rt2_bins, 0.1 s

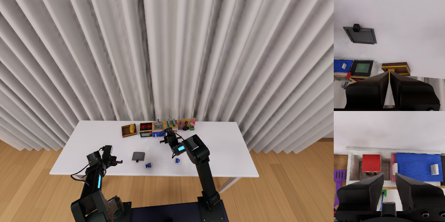R 486 -54 64, 82 15 -56, -18 98 1, 18. L 285 312 154, 64 -18 -74, 14 98 -12, 0. Camera -112 -5 1016, 68 -4 -73, -6 -100 0

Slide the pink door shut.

0 128 130 128 128 129 130 200 128 128 128 128 128 128 255
